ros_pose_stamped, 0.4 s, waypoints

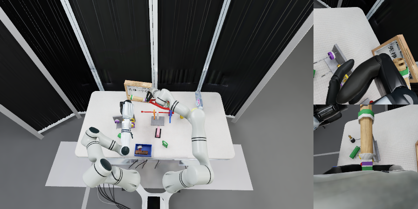R 523 61 284, -23 74 -63, 95 4 -30, 19, tips -14 99 105, -32 119 133, -29 87 77, -41 86 60, -60 81 54. L 456 215 310, 64 43 -64, 77 -44 47, 44, tips 19 90 117, 42 126 140, 36 84 80, 49 85 63, 64 81 53. Camera -173 -37 1255, 56 2 -83, 3 -100 -1
right_pose: {position: {x: 0.5227, y: 0.0609, z: 0.2840}, orientation: {x: -0.669, y: -0.605, z: -0.184, w: 0.390}}
right_gripper: {position: 0.0194}
right_thumb: {thumb_x: -0.0144, thumb_y: 0.0991, thumb_z: 0.1046}
right_index: {index_x: -0.0322, index_y: 0.1188, index_z: 0.1334}
right_middle: {middle_x: -0.0286, middle_y: 0.0870, middle_z: 0.0774}
right_ring: {ring_x: -0.0408, ring_y: 0.0858, ring_z: 0.0598}
right_little: {little_x: -0.0599, little_y: 0.0810, little_z: 0.0544}
left_pose: {position: {x: 0.4557, y: 0.2146, z: 0.3096}, orientation: {x: 0.734, y: 0.530, z: 0.424, w: 0.016}}
left_gripper: {position: 0.0436}
left_thumb: {thumb_x: 0.0186, thumb_y: 0.0905, thumb_z: 0.1174}
left_index: {index_x: 0.0424, index_y: 0.1255, index_z: 0.1403}
left_middle: {middle_x: 0.0356, middle_y: 0.0843, middle_z: 0.0805}
left_ring: {ring_x: 0.0485, ring_y: 0.0854, ring_z: 0.0633}
left_little: {little_x: 0.0642, little_y: 0.0810, little_z: 0.0533}

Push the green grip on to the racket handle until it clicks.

right_pose: {position: {x: 0.5227, y: 0.0607, z: 0.2838}, orientation: {x: -0.669, y: -0.605, z: -0.184, w: 0.390}}
right_gripper: {position: 0.0000}
right_thumb: {thumb_x: -0.0146, thumb_y: 0.0989, thumb_z: 0.1052}
right_index: {index_x: -0.0322, index_y: 0.1180, index_z: 0.1332}
left_pose: {position: {x: 0.3779, y: 0.2532, z: 0.1852}, orientation: {x: 0.824, y: 0.515, z: 0.221, w: 0.087}}
left_gripper: {position: 0.0501}
left_thumb: {thumb_x: 0.0184, thumb_y: 0.0909, thumb_z: 0.1169}
left_index: {index_x: 0.0423, index_y: 0.1247, index_z: 0.1401}
left_little: {little_x: 0.0641, little_y: 0.0810, little_z: 0.0532}
